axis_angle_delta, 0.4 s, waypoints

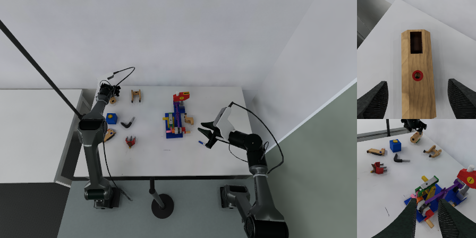R 236 -147 288, 52 74 -43, 84 -53 10, 26. L 569 377 76, 48 31 -82, 56 -83 1, 66. Camera -120 -36 980, 50 -1 -87, 0 -100 1

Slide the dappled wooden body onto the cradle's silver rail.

right position: 0.0 0.0 0.0; rotation: 0.71 0.58 -0.40 0.1
left position: 2.5 1.6 -4.1; rotation: 0.98 0.20 0.03 0.5; gripper: 6.6
